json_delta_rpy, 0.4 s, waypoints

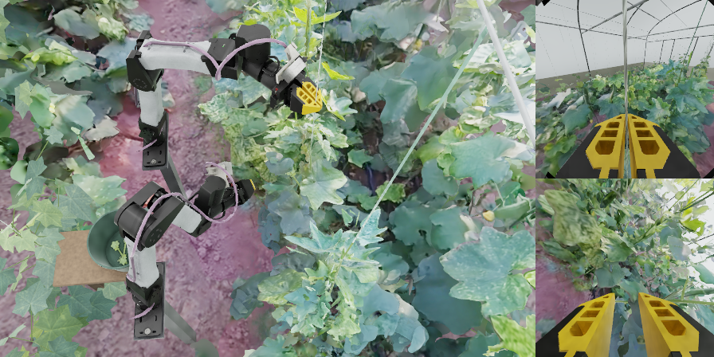R 290 53 775, 65 61 -46, 68 -18 71, 30. L 462 9 1225, 71 -70 -2, -70 -71 1, 3. Camera 324 -575 2046, 2 45 -89, 100 -8 -2

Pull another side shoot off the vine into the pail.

{"right": {"position": {"x": 86.0, "y": -54.1, "z": 47.9}, "rotation": {"roll": 0.1, "pitch": -20.7, "yaw": -8.3}, "grip": 0.32}, "left": {"position": {"x": 0.2, "y": 0.0, "z": 0.0}, "grip": 0.00}}
